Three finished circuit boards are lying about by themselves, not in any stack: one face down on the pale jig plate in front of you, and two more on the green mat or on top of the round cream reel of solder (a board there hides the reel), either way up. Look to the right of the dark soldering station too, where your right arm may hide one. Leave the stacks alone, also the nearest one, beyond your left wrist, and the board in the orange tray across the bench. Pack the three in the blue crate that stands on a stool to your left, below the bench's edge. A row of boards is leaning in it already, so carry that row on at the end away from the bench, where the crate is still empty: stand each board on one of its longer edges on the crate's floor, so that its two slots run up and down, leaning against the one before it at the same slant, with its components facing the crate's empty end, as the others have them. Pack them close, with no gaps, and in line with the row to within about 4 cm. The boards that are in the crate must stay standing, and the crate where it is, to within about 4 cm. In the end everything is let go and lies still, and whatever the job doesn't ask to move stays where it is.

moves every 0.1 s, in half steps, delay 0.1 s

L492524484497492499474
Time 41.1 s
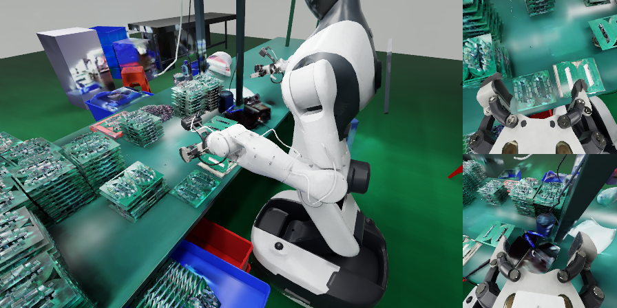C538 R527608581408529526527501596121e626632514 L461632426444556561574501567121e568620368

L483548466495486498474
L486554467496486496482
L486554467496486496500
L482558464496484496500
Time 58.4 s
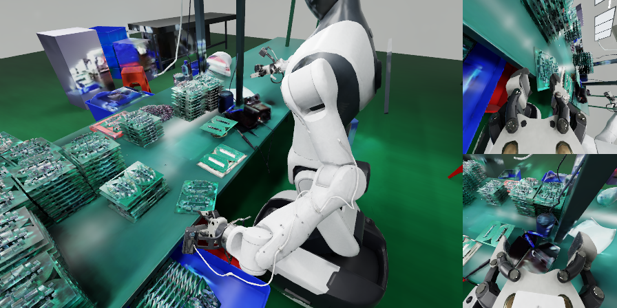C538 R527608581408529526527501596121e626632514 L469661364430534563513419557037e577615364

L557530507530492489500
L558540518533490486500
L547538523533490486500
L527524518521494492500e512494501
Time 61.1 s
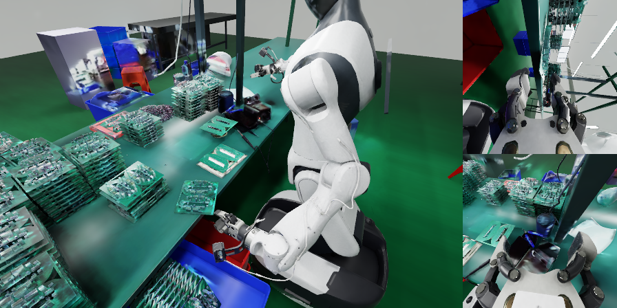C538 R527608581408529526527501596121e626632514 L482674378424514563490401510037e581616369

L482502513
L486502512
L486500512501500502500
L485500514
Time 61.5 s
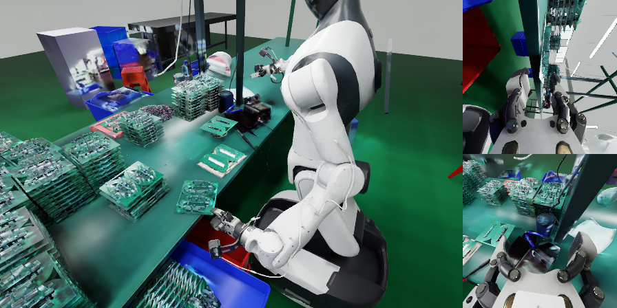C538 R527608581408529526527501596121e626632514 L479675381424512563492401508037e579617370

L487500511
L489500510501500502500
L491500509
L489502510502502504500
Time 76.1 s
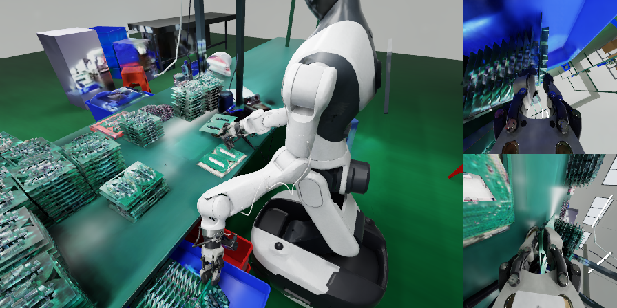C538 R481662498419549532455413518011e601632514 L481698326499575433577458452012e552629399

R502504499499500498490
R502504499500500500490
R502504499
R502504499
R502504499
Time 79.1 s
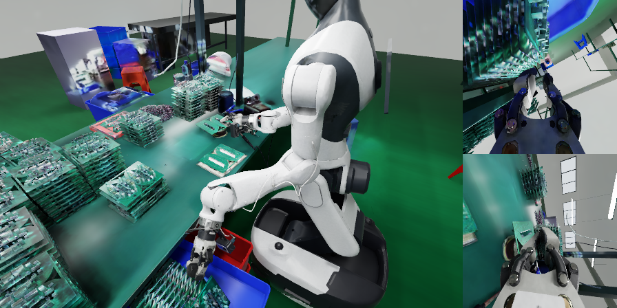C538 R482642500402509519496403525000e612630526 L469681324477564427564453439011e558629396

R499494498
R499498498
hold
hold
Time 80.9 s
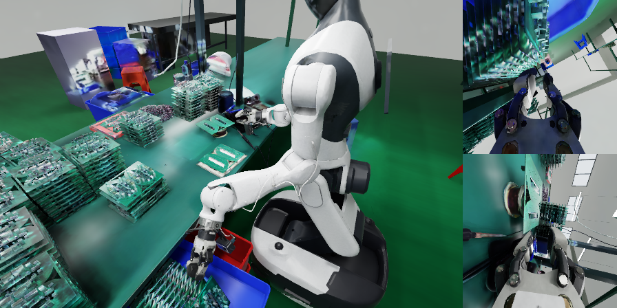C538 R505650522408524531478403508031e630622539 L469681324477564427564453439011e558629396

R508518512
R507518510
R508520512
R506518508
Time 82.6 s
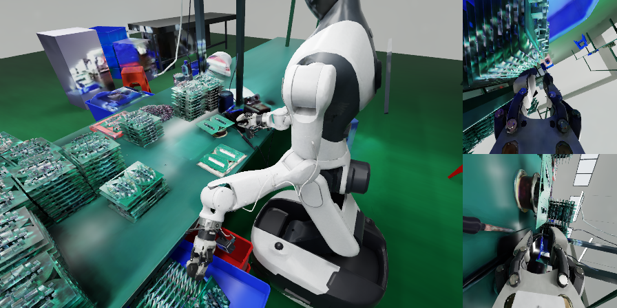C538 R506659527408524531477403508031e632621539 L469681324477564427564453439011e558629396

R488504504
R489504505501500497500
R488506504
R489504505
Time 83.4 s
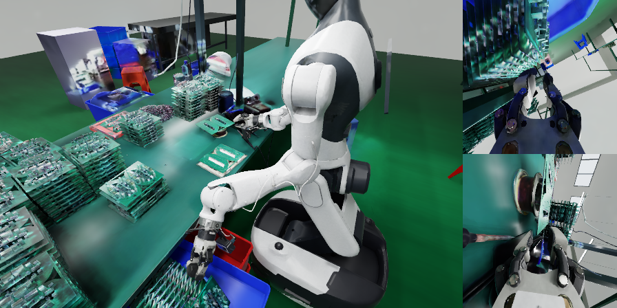C538 R502661528408525531476403508031e628622538 L469681324477564427564453439011e558629396

R489506505
R489504505
R488504504
R488504504
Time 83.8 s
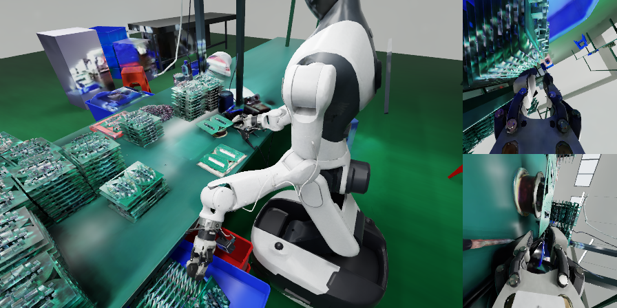C538 R500662529408525531476403508031e627623538 L469681324477564427564453439011e558629396

R488504504
R495500503
R498498501
hold
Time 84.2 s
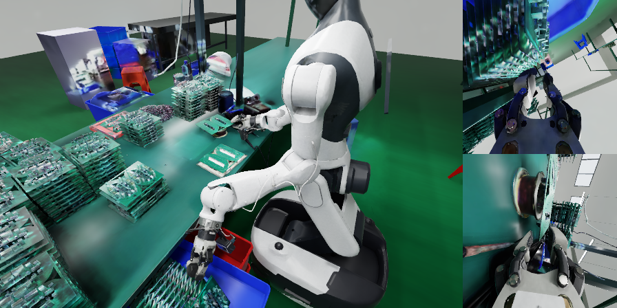C538 R498663530408525531476403508031e625623538 L469681324477564427564453439011e558629396

hold
R494496501
R488494504
R490496503
R496500502499500498469
R500500500499500498469
R499498498500498500480
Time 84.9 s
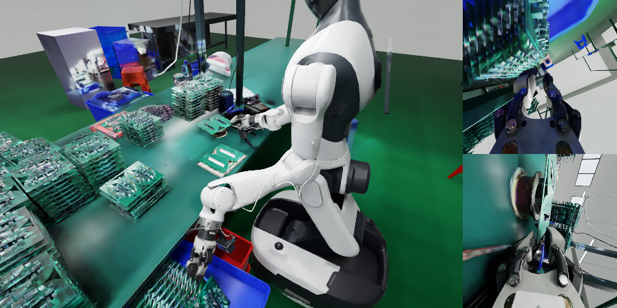C538 R497662530408526531476403508020e625623538 L469681324477564427564453439011e558629396

R500502500500498500493
R502504499499500498494
R502504499501500497494
R502504499
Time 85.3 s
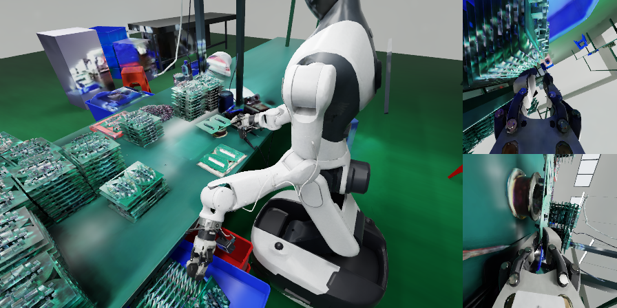C538 R497661530408525530476403508007e625623538 L469681324477564427564453439011e558629396

R502504499
R502504499
R502504499
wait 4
R502500499503500510494
R502498499506500521494
R501498497508500525494
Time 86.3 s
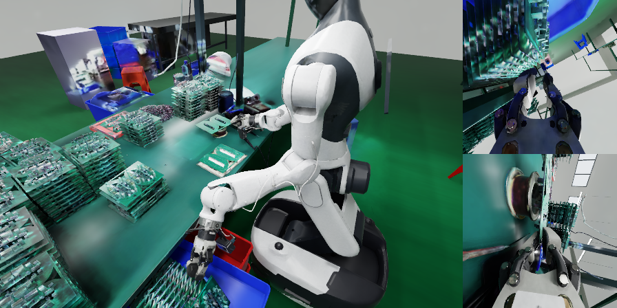C538 R497661530407520531481402506006e625623537 L469681324477564427564453439011e558629396

R501498497509500522495
R504484496506500521500
R508470494505500520500
R502472495503500514497
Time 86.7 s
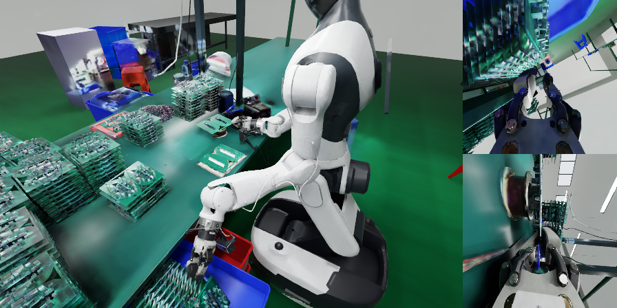C538 R498660530405504532496400501004e625625535 L469681324477564427564453439011e559629396

R498484496501500506497
R497488499
R497488499
R496486500
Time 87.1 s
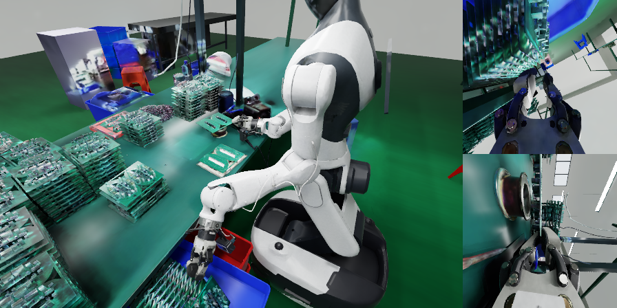C538 R498659529405502532498400499004e625625535 L469681324477564427564453439011e559629396

R496488500
R497488499
R498492501
R498494501
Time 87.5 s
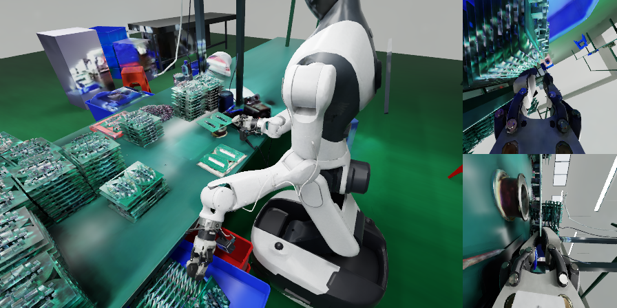C538 R498658529405501531499400500004e625625535 L469681324477564427564453439011e559629396

hold
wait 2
R500478500 L477484498492512506500
R500456500497500499497 L452470497484524512500
R498450501487498497497 L447464502480528514500
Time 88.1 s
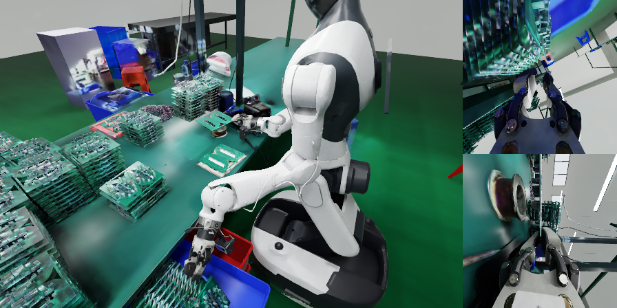C538 R498654529405500532499400500004e626624535 L466679323470560426562453437011e559629395

R496456502480496492497 L449462505478528513500
R496460500477494489497 L454462511480530514500
R496458500475494490497 L456462515480530514500
R496460500473494491497 L463462520480528514500
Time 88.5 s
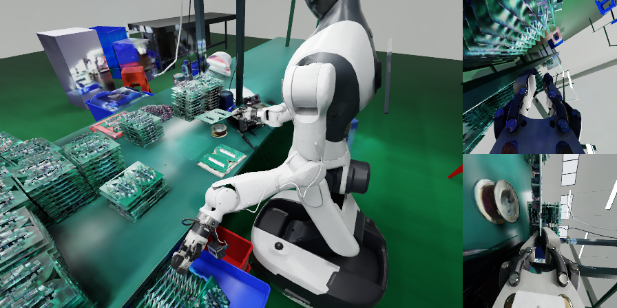C538 R497647529405511528492401514004e628622540 L455671325449545427553449432011e563628392

R496462500473496491497 L462462528481530516500
R497464499475496490497 L467462532481530516500
R498464496475494490497 L472460534481528516500
R499466498475494490497 L475460539481530516500
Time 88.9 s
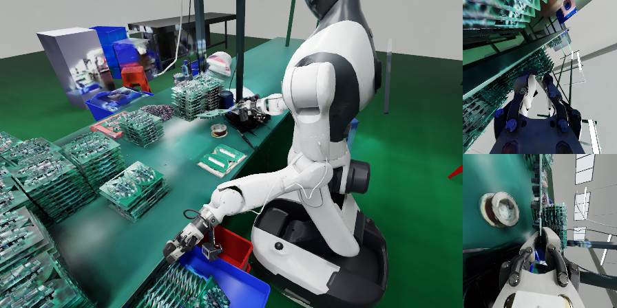C538 R496641529405523523485406531004e629619542 L449664330432530433546446429011e567627390

R499468498475496490497 L477460543481530516500
R501470497474496488497 L482462545481528516529
R500470496474496488497 L485460550481528516529
R500472496475496490497 L491462554481528516520
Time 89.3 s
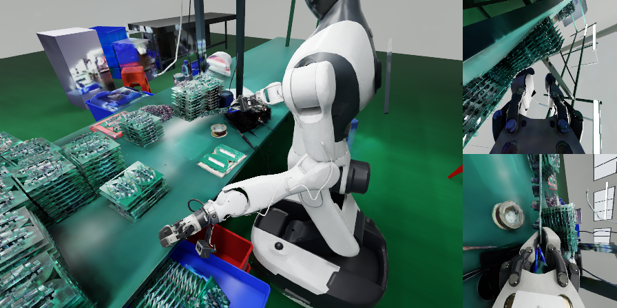C538 R497635527408536512474417550004e629617545 L443654340415510448537441428028e571625387

R502474495473496491497 L494462555482530518500
R504476494472494489497 L495462558482530518500
R504476494474494488497 L500464558481528516500
R504480496477496489497 L502466562481528516500
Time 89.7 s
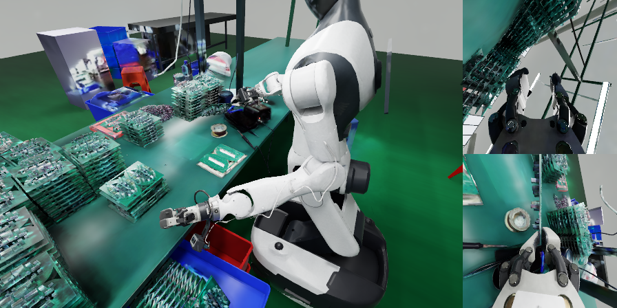C538 R497631526411545502466429562004e628617546 L441647351407494465531437428040e574624384

R505482493475496490497 L504466563482528518500
R502488495486498494497 L505482538489516510500
R503488496486498494497 L508484538489516510500
R507490488478496491497 L509472554485522514500
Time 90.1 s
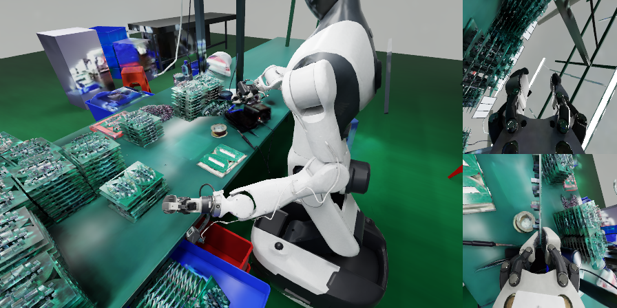C538 R499628524415551492459444572004e626617547 L442639363403480484525432431040e576623381

R504490496486498494497 L507480541487518511500
R504492496485498492497 L509482540487518511500
R508492489479496488497 L513476554485522514500
R504492496486498494497 L511482544489516510500
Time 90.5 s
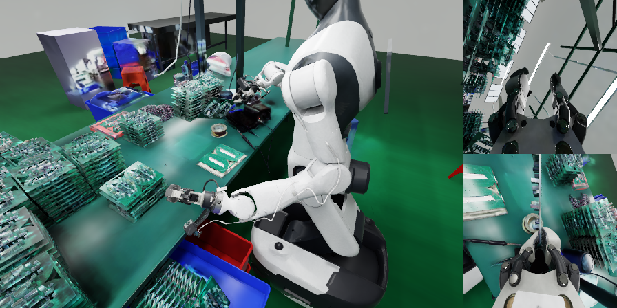C538 R500626522418555482454457578004e624617547 L444634373405470501522428434040e576622378

R504494496486498494497 L514482542489516510500
R508496489477496489497 L519474557486522516500
R505494493483496493497 L513480545488518512500
R506494495486498494497 L515484544487518511500
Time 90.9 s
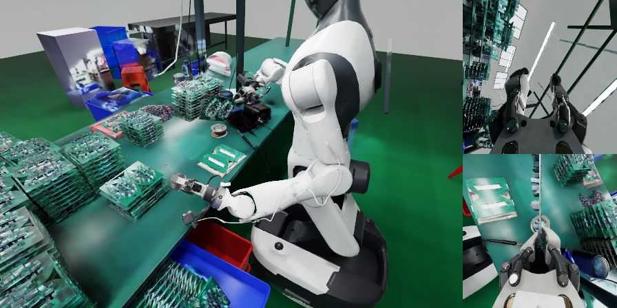C538 R502625520422557473450470581004e623616548 L447629383409462516521425437040e576621376

R510496488479496490497 L523478556485522514500
R508496494483498493497 L518484545489518510500e497500499
R508496494485498492497 L518484545488518512500e496502500
R512496488479496488497 L525476555486522516500
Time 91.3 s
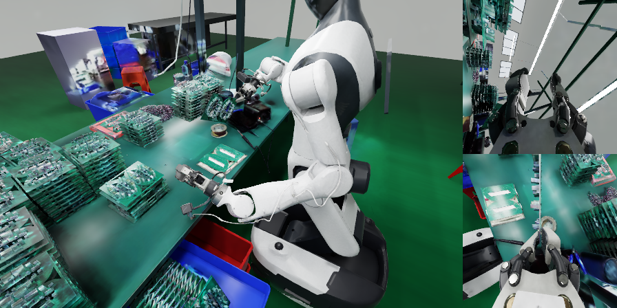C538 R503624519426558465447483583004e622616548 L451626393416457532518421441040e575621374

R505496493483496493497 L517482543488516512500
R506496495483498493497 L520484546488518512500
R513498487479496488497 L528480557486522516500
R510498493485498492497 L521484543490518512500
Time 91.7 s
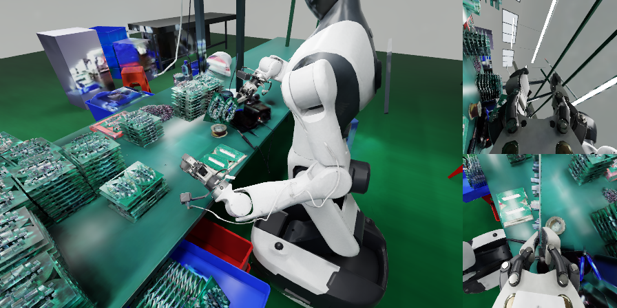C538 R505623517431557457444495583004e621616549 L455622401424453544519419445040e574621373

R508496494485498492497 L521484543488518512500
R513496487477496489497 L529484555486522516500
R510498493483498493497 L523486542488518512500
R510500493485498492497 L524486544488518512500
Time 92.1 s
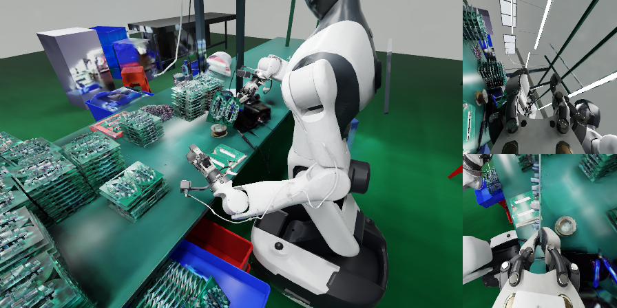C538 R508622514436555446442512581004e621615549 L461619413437450560519415450040e572620370

R515500486479496488497 L532482556484524517500
R510500493485496492497e504488512 L524486539488518512500
R510498493482496491497e504486513 L524486539489518514500
R516498488478496486497 L536486554485524519500e480502492
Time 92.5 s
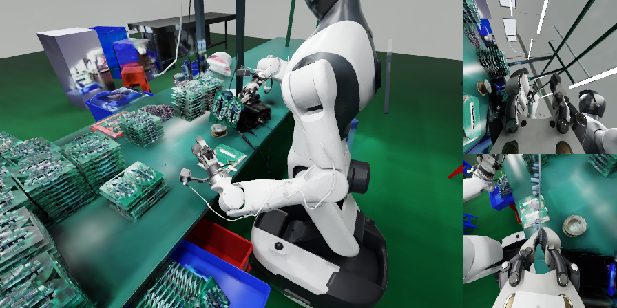C538 R510622512440552439442523578004e621615550 L465617420449451571520413455040e570620368

R520500486475496486497 L539484561483528520500
R521498483473494486497 L537484557483528520500
R522498485472494485497 L539486556481530521500
R520498486475494486497e509486513 L538488555481530521500
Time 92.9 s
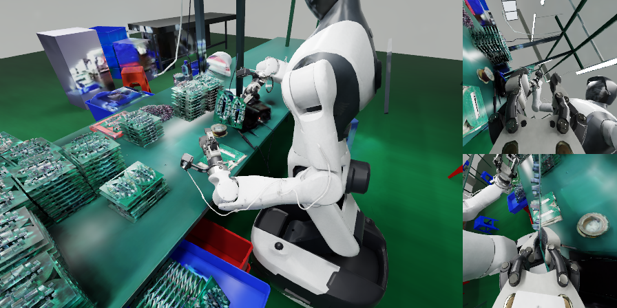C538 R514621509447546428442542570004e621614551 L473615431469455584524411461040e566620365

R520498486475496486497e510484515 L536490551481528521500e454486465
R522500487474496484497 L536490547483528520500e447482461
R522498485474494484497 L537494544481530521500
R522500485474494484497 L537494542482530522500
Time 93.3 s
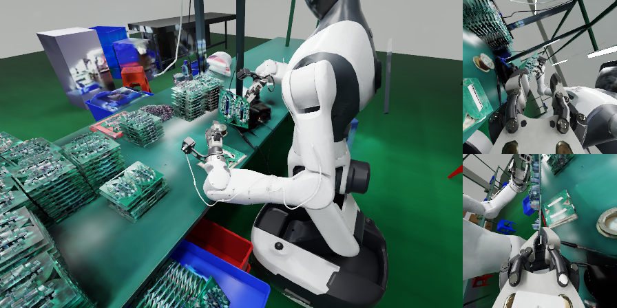C538 R518619505455536418445561556004e622612553 L482613442496466594529410468040e556617359

R512500492484496490497e506486513 L519494524491518513500
R512500492484496490497e505482515 L515494522490518512500e452476470
R516496492481496489497 L519500524487520513500e441468462
R513500491485496492497 L516498519487518513500
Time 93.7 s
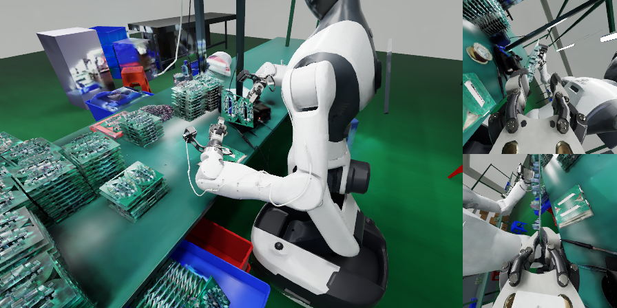C538 R521618503460528413448572547004e623610554 L486612448511473596533410471040e549615356

R512500492487496491497 L517498516488518512500
R512498492485496492497e504488509 L514498515490518512500
R512498492485498492497e506484513 L510498515490516512500e451472482
R510500497489498492497 L508500512491512509500e455468477
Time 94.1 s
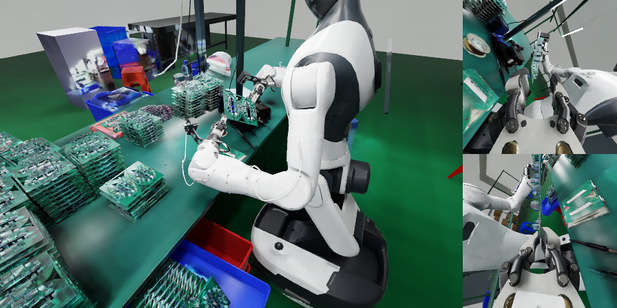C538 R523617502464520409451579537004e623610555 L490612451526483595537411474040e540612352

R509498496490498494497 L508500507491512509500
R509498496488498493497 L509500509493512508500
R511498495488498493497 L507498510492514511500
R508500494488496493497e501488511 L506500508492514511500e453468490
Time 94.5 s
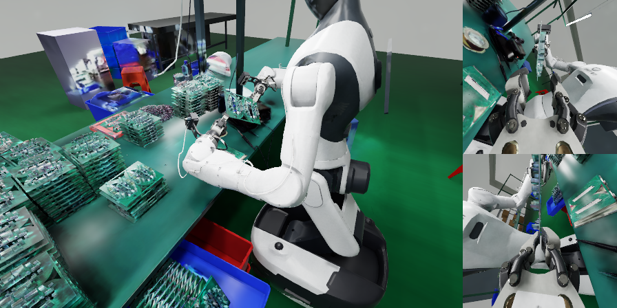C538 R525616501467514407455584529004e624609556 L492612453536491593541412476040e532607350

R506500495490498494497e500484513 L501498506495510507500e456464484
R503502501 L501502502495504503500
hold
hold
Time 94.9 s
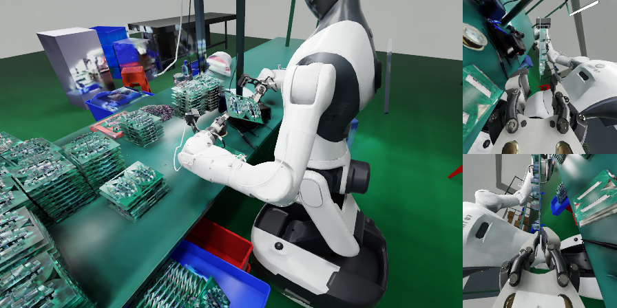C538 R527616500468511406457587525004e624607557 L492612454541495591543413476040e526603348

hold
hold
L506502517501502502500
L513502531
L517500534
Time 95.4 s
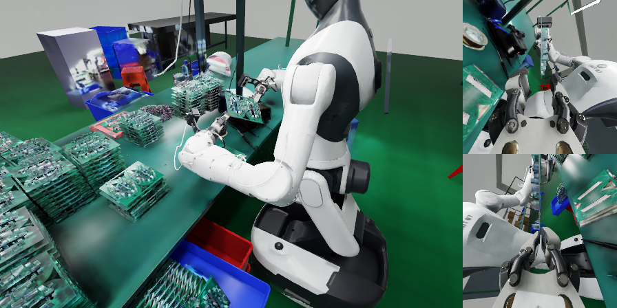C538 R527616500468511406457587524004e624607557 L493612455541496591543413477040e526603349

L512498519e487496502
L508496516e487492500
L508498516
L511498517
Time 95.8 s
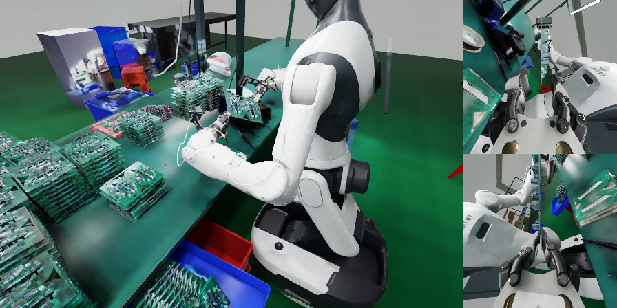C538 R527616500468511406457587524004e624607557 L495613460541495591543413476040e525604350

L507498514
L506496513
L506496513
L506496513
